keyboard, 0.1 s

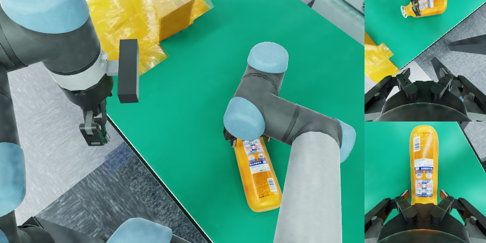R 181 792 308, 4 97 -22, -98 1 -18, 85. L -140 521 251, 0 100 1, 4 1 -100, 85. Camera 841, 0 91 42, 100 0 0

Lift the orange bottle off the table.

R> d1 f4 s6
